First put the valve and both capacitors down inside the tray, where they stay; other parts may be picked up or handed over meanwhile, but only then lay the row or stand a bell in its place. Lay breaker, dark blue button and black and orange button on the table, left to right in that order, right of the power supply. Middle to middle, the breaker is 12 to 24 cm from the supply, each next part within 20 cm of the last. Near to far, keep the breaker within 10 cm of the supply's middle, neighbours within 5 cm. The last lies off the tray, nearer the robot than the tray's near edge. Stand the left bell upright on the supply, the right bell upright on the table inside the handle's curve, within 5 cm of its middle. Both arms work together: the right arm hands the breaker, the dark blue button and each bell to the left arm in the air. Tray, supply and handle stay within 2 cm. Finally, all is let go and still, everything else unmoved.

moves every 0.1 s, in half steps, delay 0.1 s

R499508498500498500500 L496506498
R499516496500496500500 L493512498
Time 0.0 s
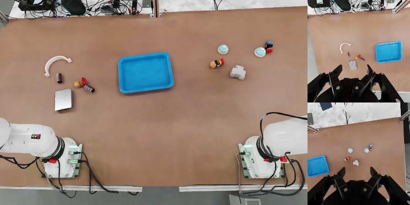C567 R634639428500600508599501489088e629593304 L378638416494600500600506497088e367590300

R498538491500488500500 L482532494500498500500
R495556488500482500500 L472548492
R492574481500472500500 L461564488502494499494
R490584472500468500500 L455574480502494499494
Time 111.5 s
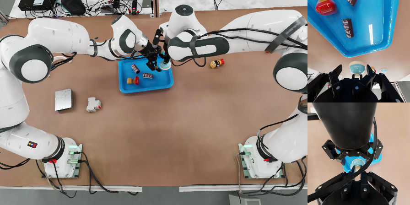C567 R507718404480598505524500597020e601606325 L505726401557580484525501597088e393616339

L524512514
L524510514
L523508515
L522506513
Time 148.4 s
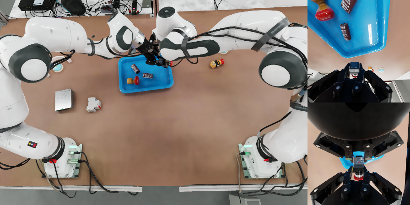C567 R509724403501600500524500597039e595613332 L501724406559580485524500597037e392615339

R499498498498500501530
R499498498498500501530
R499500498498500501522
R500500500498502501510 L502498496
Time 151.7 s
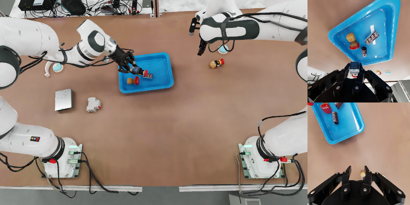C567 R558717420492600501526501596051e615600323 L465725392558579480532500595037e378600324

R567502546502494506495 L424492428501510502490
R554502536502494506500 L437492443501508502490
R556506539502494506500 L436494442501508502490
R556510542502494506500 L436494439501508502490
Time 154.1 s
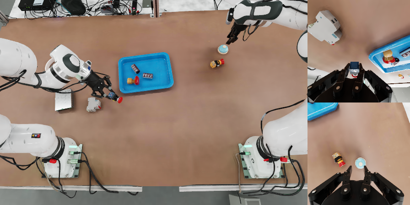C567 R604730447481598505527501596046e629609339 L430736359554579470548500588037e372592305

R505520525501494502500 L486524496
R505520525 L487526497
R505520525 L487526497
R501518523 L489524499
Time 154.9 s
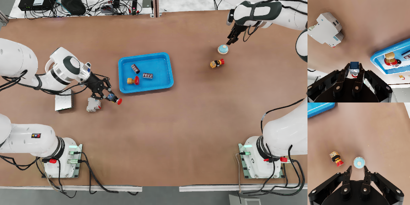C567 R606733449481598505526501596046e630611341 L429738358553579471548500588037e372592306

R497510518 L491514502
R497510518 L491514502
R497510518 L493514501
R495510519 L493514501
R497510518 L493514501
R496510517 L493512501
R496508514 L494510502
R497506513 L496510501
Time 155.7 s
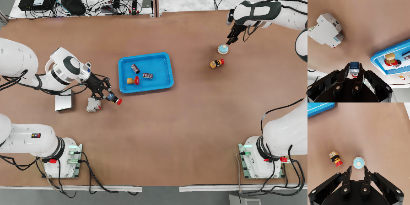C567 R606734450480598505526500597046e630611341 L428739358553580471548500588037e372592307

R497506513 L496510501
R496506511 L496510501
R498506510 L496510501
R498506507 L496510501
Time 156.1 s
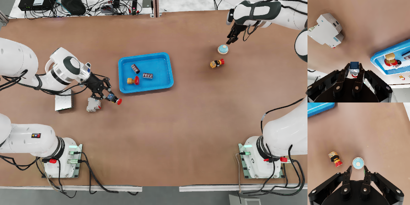C567 R606734450480598505525500597046e630612342 L428739358553580471548500588037e372592307

R498504507 L496508501
R497504505 L497506500
R497504505
R497504505
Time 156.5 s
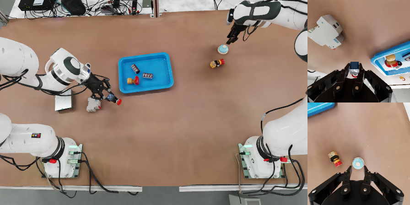C567 R606734450480598505525500597046e630612342 L428740358553580471548500588037e372592308

R497504505
R497504505
R498504504
R498504504
hold
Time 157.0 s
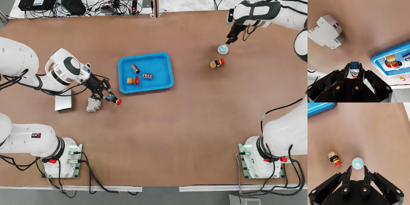C567 R606734451480598505524500597046e630612342 L428740358553580471548500588037e372592308

hold
hold
hold
hold
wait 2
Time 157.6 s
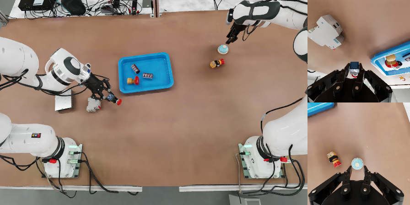C567 R605734452480598505524500597046e630613343 L428740358553580471548500588037e372592308

hold
hold
hold
R500504497 L500502503
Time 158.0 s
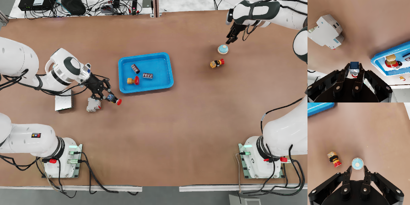C567 R605734451480598505524500597046e629613343 L428740358553580471548500588037e372592308

R499508498 L500508503
R497520497 L500520500
R497532497 L500532500
R497546497 L502546499
R497550500 L503552497
R497546503 L506546498
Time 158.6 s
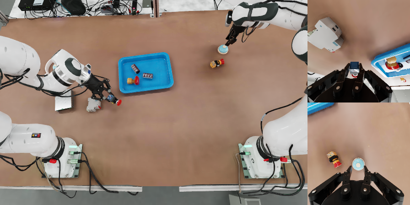C567 R605738450480598503524502597046e629614344 L427743358552580472548500587037e372593311

R497540503 L508540501
R498532504 L510534502
R500526503 L508528504
R500518503 L507524502
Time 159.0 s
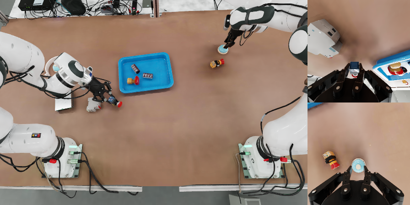C567 R605744450480598503524502597046e629617347 L427749358552580471549500587037e372595317

R500518503 L507522502
R500518503 L507522502
R500518503 L506522501
R500516503 L507520499
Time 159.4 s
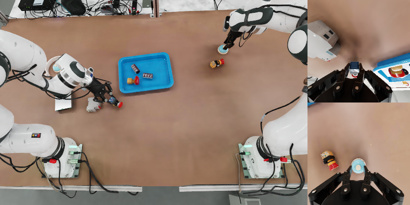C567 R605747450480598503524502597046e629618348 L427751358552580471549500587037e372597320

R500514503 L507518499
R500510503 L507514499
R500506503 L506510501
R498504504 L506508501
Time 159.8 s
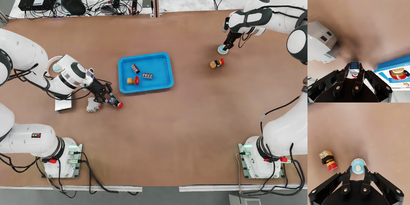C567 R605748450480598503524502597046e629619348 L427753358552580471549500587037e372598322

R498504504 L506506501
L506506501
L504506499
L504506499
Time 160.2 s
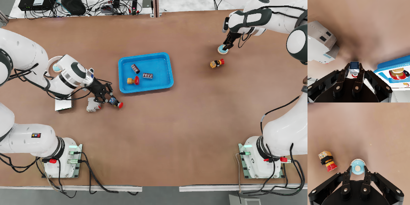C567 R604749451480598504524501597046e629619349 L427753358553580471548500587037e372598322

L504506499
R502502496 L504506499
R501500494 L504504499
R501498494 L504504499
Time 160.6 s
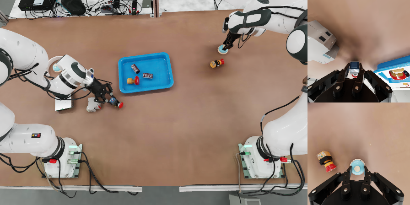C567 R604749451480598505524500597046e629619349 L427753358553580471548500588037e372598322

R500498497 L503504497
R500496497
R500496497
R500496497
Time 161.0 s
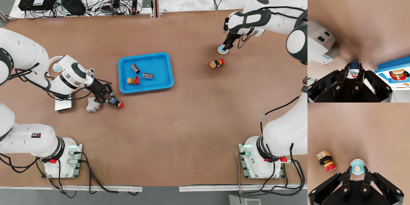C567 R604749451480598505524500597046e629619349 L428754358553580471548500588037e372598323

R500496497
R500496497500500500460 L502500499501500502524
R500496497500500500460 L502500499501500502524
R500496497500500500460 L502500499500500500524
R501504492497500500473 L499500498500500500517
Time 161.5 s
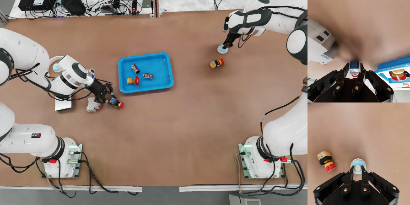C567 R604748451480598506524499597024e629619348 L428754358553580471548500588049e372598323

R499508490497500500480 L499500498500500500505
R501508492497500500480
R501508492497500500480
R501508492
R501506492
R501506492
R501506492
R501506492
R501504492 L497494500
R501500492 L497490500
R501490492 L497476500
R501480492 L497464500
R501464492 L497440500
R501448492 L496420498
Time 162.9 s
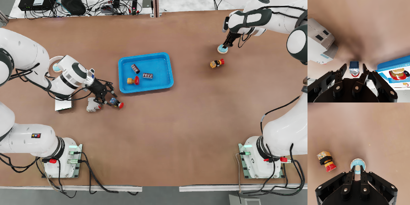C567 R604748451480598505524500597020e629618348 L428753358553580471548499588061e372598322

R501426494 L493402498
R500406497 L486392493
R502406499 L481412487498500507500
R502416499 L476436481499500508500
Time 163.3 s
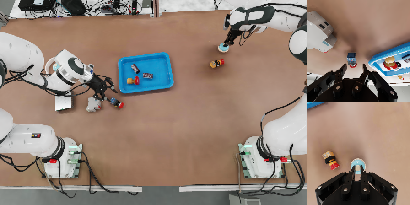C567 R604742451480598504523501597020e629616346 L431742361556578472548498588061e372594314

R503432497 L474458478499500508500
R503448497 L474474478496502508500
R504456499 L476480478495502507500
R504462499 L479482481495500507500
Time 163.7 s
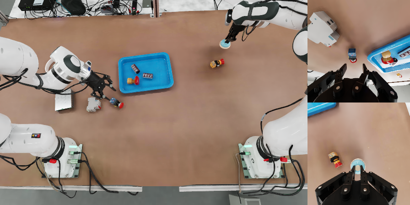C567 R604734450480598504522500598020e629613343 L430737360555579473548497588061e372592307

R503460500 L479482484495500507500
R503458500 L479482484496500508500
R503456500 L479482484498500507500
R504460502 L479482484498500507500
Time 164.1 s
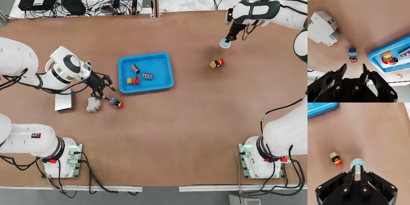C567 R604732450480598504522500598020e629612342 L430737360555579472548498588061e372592307

R504464502 L479482484498500507500
R504470502 L479484484498500507500
R504472502498506501490 L479484484497500505500
R504474502498506501490 L479484484495500507500
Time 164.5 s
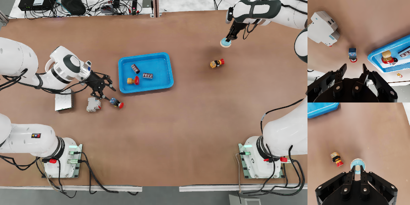C567 R604731450480598504522500598020e629611341 L430737360555579472548497588061e372592306

R503474503500506500490 L479484484495500507500
R503474503500506500490 L479484484498500507500
R503474503 L479484484498500507500
R503474503 L479484484498500507500
R503474503 L479484484498500507500
R503474503 L479484484498500507500
R503476503 L479486484498500507500
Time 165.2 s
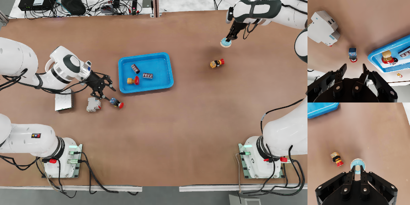C567 R604730450480598504522500597020e629611341 L430737360555579472548498588061e372592306

R501482502 L481486487498500507500
R501490502 L485486492
L491490495
L492492496
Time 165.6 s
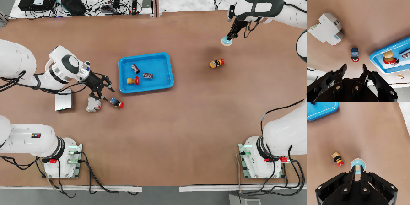C567 R605727450480598505524500597020e629610340 L429736358553580471548499588061e372591304

L493494498
L493494498
L493494498
L493494498
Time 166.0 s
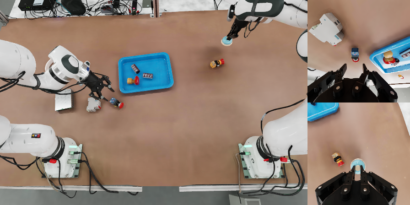C567 R604727450480598505524500597020e629610339 L429736358553580471548499588061e372591303

L493494498
L494494499
L496496498
hold
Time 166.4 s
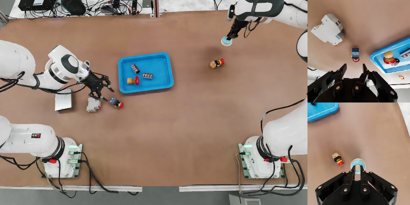C567 R604727450480598505524500597020e629610339 L428735358553580471548500588061e372591303

hold
hold
hold
hold
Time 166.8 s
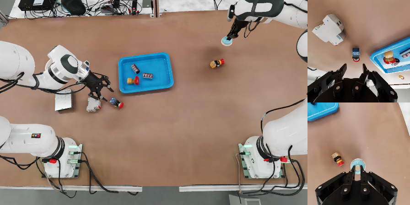C567 R605727450480598505524500597020e629610339 L428735358552580471548500588061e372591302

hold
R497494503 L500492503
R496486501 L500484503
R482472491 L506466508
R469460482 L513448513
R449456464 L524442522502498499505
R435454450 L531442531502496499505
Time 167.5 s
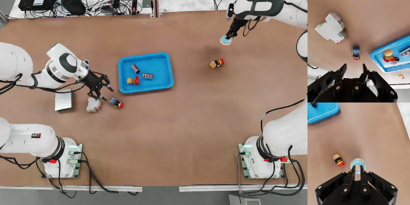C567 R602725450480598504524501597020e629609339 L428731358552580470548501588061e372590299

R438460445 L531452531502496499505
R435470435 L541464533502496499506
R435478429 L549470537502496499506
R430484426 L560472541499494498505
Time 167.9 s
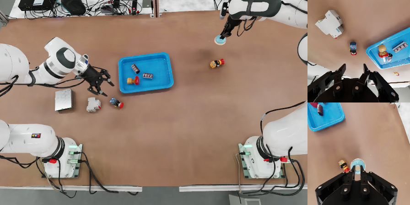C567 R591720446479598504524502597020e626607335 L432724362553580473545500589069e372590294

R451488442 L551480533
R451490445 L559486539499496498507
R448490444 L564490545499494498508
R437492440 L575492555499494498508
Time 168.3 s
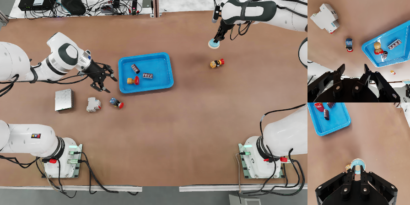C567 R580719438479598502524503597020e623604331 L437719365554581475543500590075e373590294

R452492449 L565502550
R449492446 L573508556497494497509
R448492444 L581514563497492497509
R439492439 L592514572497490497508
